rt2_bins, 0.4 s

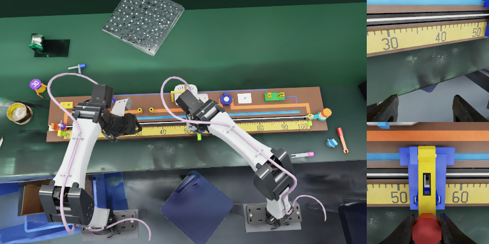R 345 -48 125, 20 -1 -98, 0 -100 1, 21. L 319 193 171, 1 -44 -90, -2 -90 44, 46. Camera 81 24 1084, 27 -1 -96, -5 -100 0

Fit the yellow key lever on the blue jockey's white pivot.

0 126 127 120 129 97 127 255 128 128 128 128 128 128 124
